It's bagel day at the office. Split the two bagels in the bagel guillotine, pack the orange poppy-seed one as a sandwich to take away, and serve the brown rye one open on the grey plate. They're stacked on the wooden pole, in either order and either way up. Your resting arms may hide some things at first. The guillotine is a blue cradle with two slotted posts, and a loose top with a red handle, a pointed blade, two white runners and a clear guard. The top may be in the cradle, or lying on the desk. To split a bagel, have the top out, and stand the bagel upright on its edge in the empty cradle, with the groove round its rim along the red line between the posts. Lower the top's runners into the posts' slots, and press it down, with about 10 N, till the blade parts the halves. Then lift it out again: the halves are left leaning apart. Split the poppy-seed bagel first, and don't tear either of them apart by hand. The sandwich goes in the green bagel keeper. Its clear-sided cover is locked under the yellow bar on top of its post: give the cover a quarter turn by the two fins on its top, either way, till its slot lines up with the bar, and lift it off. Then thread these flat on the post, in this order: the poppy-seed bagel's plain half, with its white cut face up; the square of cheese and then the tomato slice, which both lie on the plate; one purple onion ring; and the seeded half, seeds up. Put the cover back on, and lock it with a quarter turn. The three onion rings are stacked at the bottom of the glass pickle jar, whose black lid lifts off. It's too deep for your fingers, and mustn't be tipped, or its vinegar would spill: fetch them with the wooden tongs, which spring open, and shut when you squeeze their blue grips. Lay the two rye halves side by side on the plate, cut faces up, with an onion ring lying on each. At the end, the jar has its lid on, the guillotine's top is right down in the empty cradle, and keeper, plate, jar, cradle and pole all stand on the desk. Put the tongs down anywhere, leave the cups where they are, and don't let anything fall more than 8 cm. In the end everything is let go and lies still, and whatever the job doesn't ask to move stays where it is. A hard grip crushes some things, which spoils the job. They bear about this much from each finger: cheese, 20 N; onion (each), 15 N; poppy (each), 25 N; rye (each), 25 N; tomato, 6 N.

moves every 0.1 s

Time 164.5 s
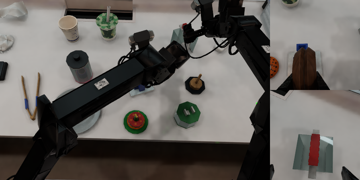C562 R556649394470569566592502540083 L509652358482570569595496530027

R504508507497507496500 L492497500504496508500
R504507504498505497500 L493497500502497506500
R504505501498503498500 L494496501502498504500
R504504501 L494497501502498503500
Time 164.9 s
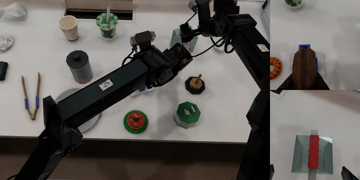C562 R555650395474571566593500537083 L509652358478569569595499532027

R504504501 L494497501502499503500
R504504501 L494497501502499503500
R503503501 L496496501
R502501501 L497495500
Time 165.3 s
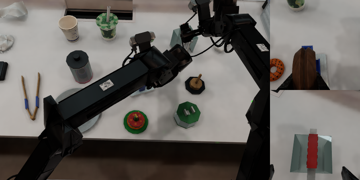C562 R556650395475571565593500536083 L508652358475568570594501533027

L498496500
L499497500
hold
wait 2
L500501500501500499500
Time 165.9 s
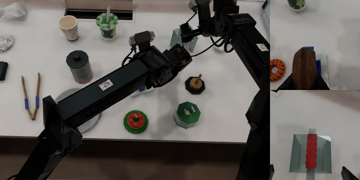C562 R556651395475572565593500536083 L507652358475567570594501533027

L500504500502499499500
L501511501
L502517501
L503525501
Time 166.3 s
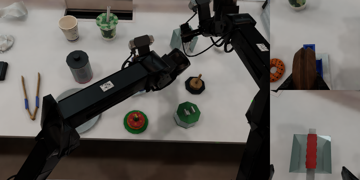C562 R556651395475572565593500536083 L507655358474566570594501533027

L503530501
L503530501
L503525502
L502520502
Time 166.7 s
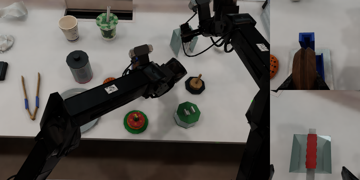C562 R556651395475572565593500536083 L507666357475566571594500533027

L502514502
L501513501
L501514501
L500516501
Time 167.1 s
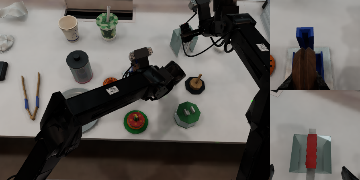C562 R556651395475572565593500536083 L508669358475566571594499533027

L500516501
L500515501
L500515500
L500515500
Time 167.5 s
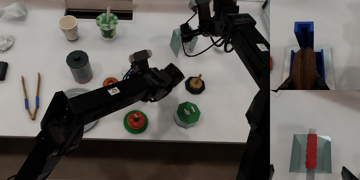C562 R556651395475572565593500536083 L508672358476566571594499533027

L500513501
L501510501
L500508500
L500507500
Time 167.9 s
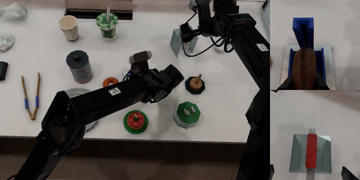C562 R556651395475572565593500536083 L508673358475566571594499534027

L500507500
L500506500
L500506500
L500504500
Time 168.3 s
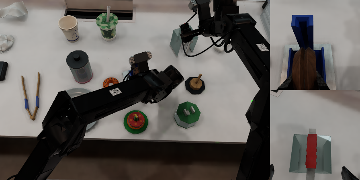C562 R556651395475572565593500536083 L508674358475566571594499534027

L500502500
hold
hold
R500500500500500500460 L500501500500500499514
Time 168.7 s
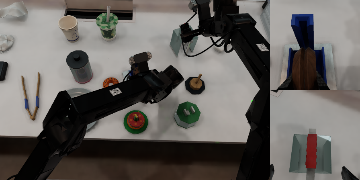C562 R556651395475572565593500536083 L508675358475566571594499534027

R500500500500500500460 L500501500500500499514
R500500500500500500470 L500500500500500500510
R500500500500500500489
hold
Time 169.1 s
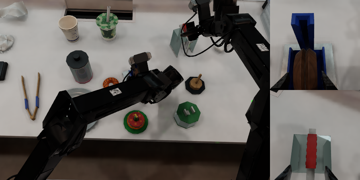C562 R556651395475572565593500536041 L507675358475566571594499534040

hold
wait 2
R499504503 L501492497
R498508507 L502485495
R496514513 L503473492
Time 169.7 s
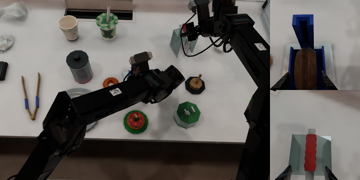C562 R556653397475572565593500536041 L508673357475566571594500533040

R494515517502500501500 L502464491
R493516518 L497461486
R492515519 L493464482
R494508512 L494478487
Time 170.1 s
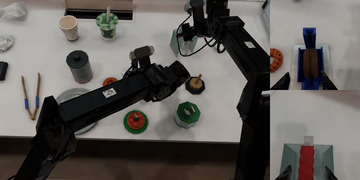C562 R554660402475572565593500536041 L508660352476566571594499533040

R497501505 L486489483
R498496502 L478497477
R498496502 L477495475
R499497502 L478497476
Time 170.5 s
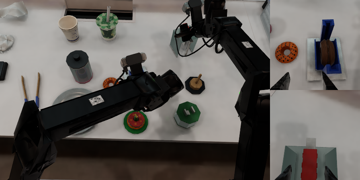C562 R554660403475572565593500536041 L502658344475567570594501533040

R499497502 L476502476
R499498501 L476504477
L476505477
L476505476
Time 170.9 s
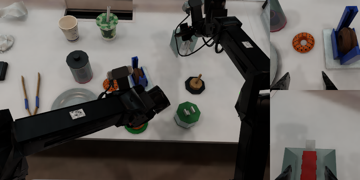C562 R554660403475571566593500536041 L491661332475567570594500533040

L478505478
L486502487
L488501490
L488501489
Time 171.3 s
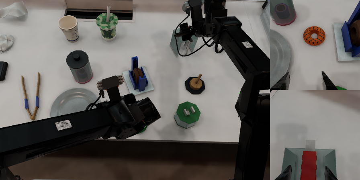C562 R554660403475571566593500536041 L486662327475567570594499533040

L488501488
L490501491
L491501493
L493500494
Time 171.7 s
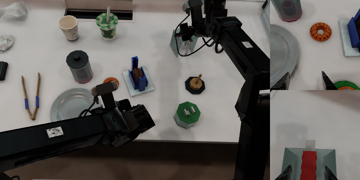C562 R554660403475571566593500536041 L483663323476567571594499533040

L493500495
L493500495
L493501495
L494500496
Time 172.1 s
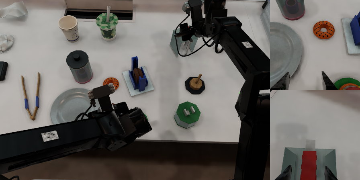C562 R554660403475571566593500536041 L481663320476566571594499533040

L496500498
L497499500
L498500500
L498500500
L497500500
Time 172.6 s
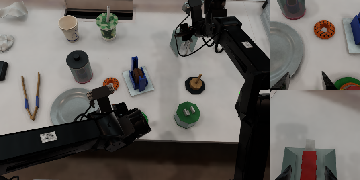C562 R554660403475571566593500536041 L480663320476566571594498534040

L497500500
hold
hold
hold
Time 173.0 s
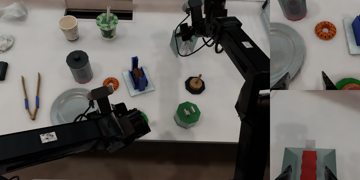C562 R554660403475571566593500536041 L480663320475566571594499534040

hold
R500499500500500500466
R500500500500500500466
R500500500500500500479
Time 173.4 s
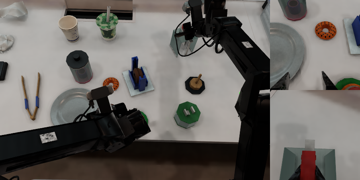C562 R554660403475571566593500536016 L480663320475566571594499534040

R500499500500500500491
R500500500500500500491
R500500500500500500491
R500492499
R499484499
R490471491
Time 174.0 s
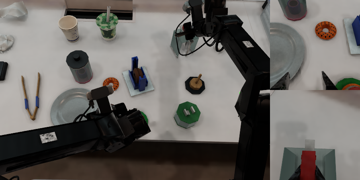C562 R554659402476573564594500535016 L480663320475566571594499534040

R481459486
R470455479
R464458474
R468469474
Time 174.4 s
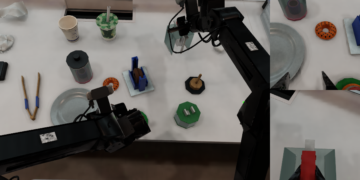C562 R543644393475572565593500536016 L480663320475566571594499534040

R473477477500502501490
R477482481
R479482481
R476481479
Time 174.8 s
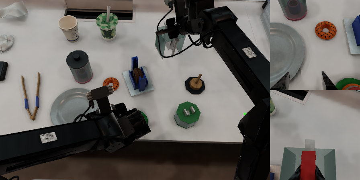C562 R533638385476572564594500535016 L480663320475566571594499534040

R477481480
R474482479
R474484479
R477486481502502500490
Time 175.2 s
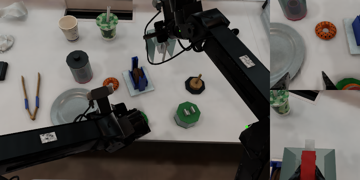C562 R523633375475572565593500536016 L480663320475566571594499534040

R475487480502502501490
R476488480502503501490
R478489482502502501490
R486491489
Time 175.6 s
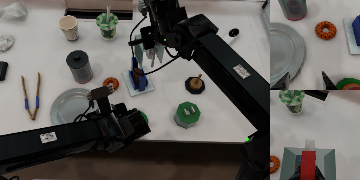C562 R513630367475572565593500536016 L480663320475566571594499534040

R490497492
R493501494501503500490
R492500495502503500490
R490498496503502501490
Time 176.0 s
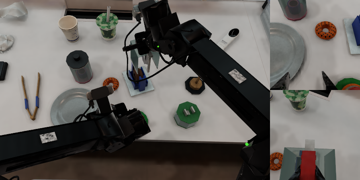C562 R510632363477573564594500534016 L480663320475566571594499534040

R493497498503501501490
R495496500503502501490
R495495500503502501490
R494496500503501501490
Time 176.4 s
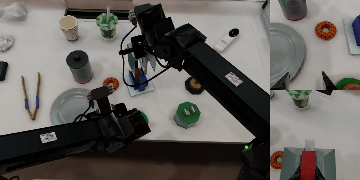C562 R508633361477573564594500534016 L480663320475566571594499534040

R494496500503501501490
R497495501503502501490
R499494503503502501490
R500494504503501501490
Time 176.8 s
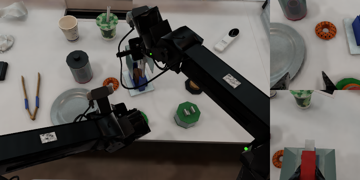C562 R507634360477573564594500534016 L480663320475566571594499534040

R501494505504501501490
R500494504503501501490
R500493505503501501490
R500494504
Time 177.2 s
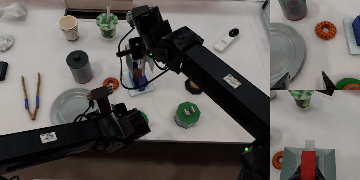C562 R507633360477572565594500534016 L480663320475566571594499534040

R500496503
R500498501
hold
hold
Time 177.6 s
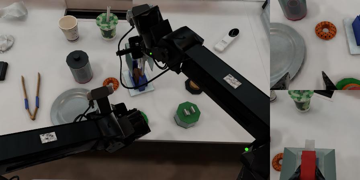C562 R507632361477571566594500533016 L480663320475566571594499534040

hold
R500501500
R500502501
R500506501
R500511500
R500512499
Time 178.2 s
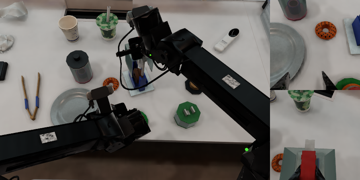C562 R506634361476571567594500533016 L480663320475566571594499534040

R500511500
R500510500
R500511500
R500512500
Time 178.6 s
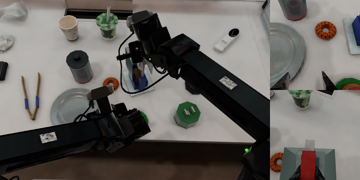C562 R507638361477571566594500533016 L480663320475566571594499534040

R499509500
R499509500
R500510500
R500512500
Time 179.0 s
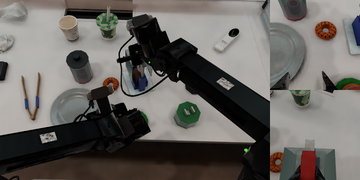C562 R507641361477571566594500533016 L480663320475566571594499534040

R499512500
R499509500
R500510500
R500512500
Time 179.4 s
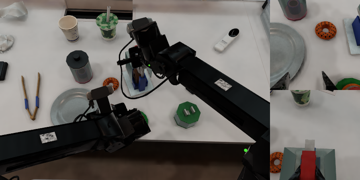C562 R507643361476570567594500533016 L480663320475566571594499534040

R499514500
R499518500
R499518499
R499519499
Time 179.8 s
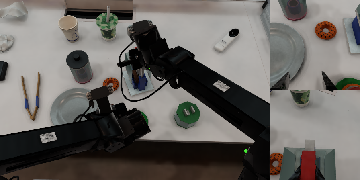C562 R506646361476569568594500533016 L480663320475566571594499534040

R499518499
R499516499
R499515499
R500515499
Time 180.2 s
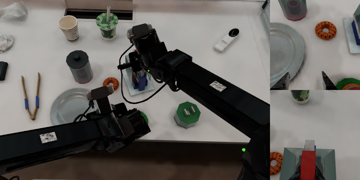C562 R506649361476570568594500533016 L480663320475566571594499534040

R500515499
R499512498
R499510498
R499508498
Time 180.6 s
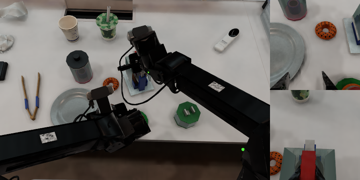C562 R506651361476570568594500533016 L480663320475566571594499534040

R500508499
R500508499
R499508498
R499506498
R500504498
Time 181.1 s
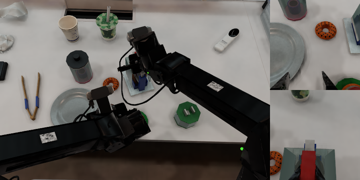C562 R506652361476570567594500533016 L480663320475566571594499534040

R500504499
R500503498
R500503498
R500502499
R501502499
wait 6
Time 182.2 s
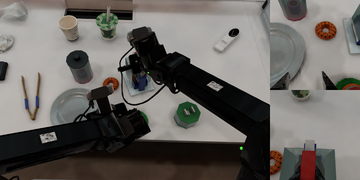C562 R506652361476571567594500533016 L480663320475566571594499534040

hold
hold
hold
hold
R500489500 L500500500499500500486
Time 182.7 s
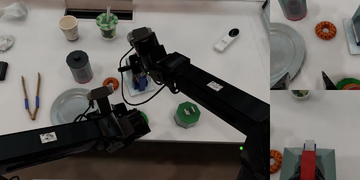C562 R507653361477571566594500533016 L480663320475566571594499534037

R500478499 L500500500499500500486
R500465500 L501500500499500500492
R499454502503501501490
R499462503504501502490
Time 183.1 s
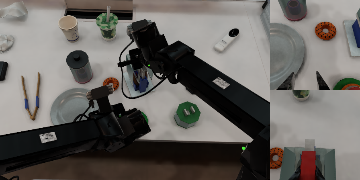C562 R507644360478574564594500534016 L480662320475566571594499534027

R499462503504501502490 L504501507496501497500
R500458503504501502490 L508500514493502494500
R499466504504501502490 L508500511495502495500
R500481504503501501490 L513498516492503493500
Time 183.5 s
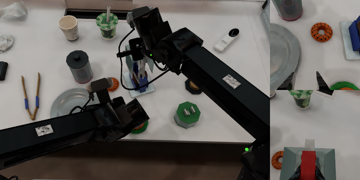C562 R507634360477573565594500534016 L481662324480571567594495533027

R501489504 L518497524488504490500
R500490506503501501490 L513497520490503492500
R502484509504501502490 L515498519489505492500
R506479511504501502490 L518496523487506490500
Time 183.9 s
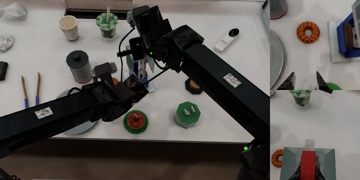C562 R508633360477574564594500534016 L486660333491581558594488532027

R505481510504500502490 L513496519491504491500
R513488517504500501490 L512498514491504493500
R521494523503499501490 L515499514490504492500
R527495529504500501490 L515497520489504491500
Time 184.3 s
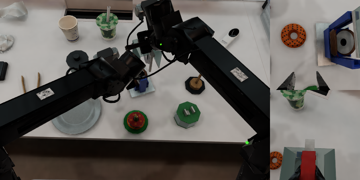C562 R515632365478574563594500533016 L491658341501587549593481531027

R528497530505500501490 L515499519489504491500
R524499530506499502490 L516501518489505491500
R522502529505498502490 L516502518489505490500
R522506528505498501490 L515508516489504490500
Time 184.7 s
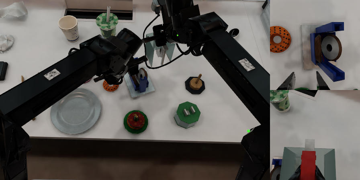C562 R525636375477574564594500533016 L495658350513592537591474531027

R524508528505498501490 L514514514489504490500
R523507529505498501490 L514517512488504490500
R522509529505498501490 L511510506493504493500
R521510527505498501490 L507503500497503496500
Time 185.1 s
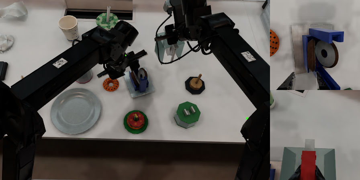C562 R534643382477575563594500534016 L498663354522594527590470532027

R518507526506498501490 L506499498
R512502520506499501490 L505499499
R507503516505499501490 L504498499
R504503514505498502490 L504498499
